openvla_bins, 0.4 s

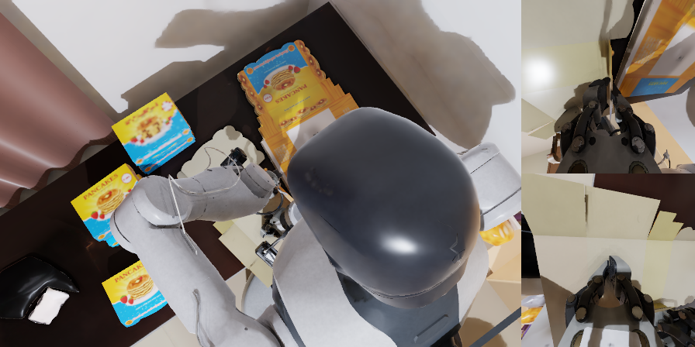R 17 156 1401, -49 34 81, -72 -68 -15, 0. L 33 25 1394, 24 -4 97, 67 -71 -19, 1. Camera 1423, 0 -17 -99

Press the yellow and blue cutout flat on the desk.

128 129 128 127 128 128 0 126 129 119 128 129 128 39
